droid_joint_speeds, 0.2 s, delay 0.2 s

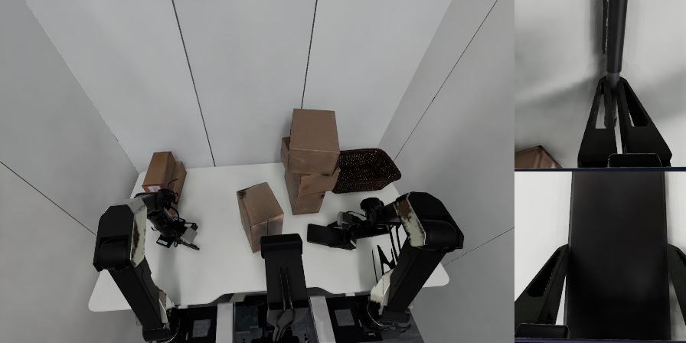R joints -9 106 -36 15 49 -82, 246 -241 14, 17 74 -65, 97 -25 -3, 77. L joints 3 108 -64 49 -6 118, 263 329 21, -4 -9 -100, -91 42 -1, 9. Camera -106 36 799, 66 -2 -75, -6 -100 -3

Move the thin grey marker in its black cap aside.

[0.02, -0.04, 0.04, -0.07, -0.02, 0.02, 0.36, 0.00, -0.02, 0.01, -0.02, -0.01, 0.00, 1.00]
